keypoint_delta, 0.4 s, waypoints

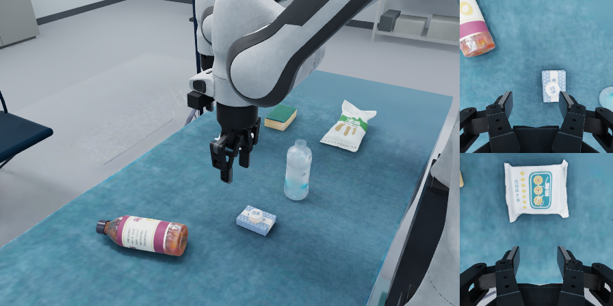R -44 512 1034, 0 100 0, -62 0 -79, 45. L 10 454 627, -2 100 0, 56 1 83, 55. Camera 621, 0 55 83, 100 0 0

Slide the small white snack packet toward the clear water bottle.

R499502499503500504497500497 L504497493508499503500500497
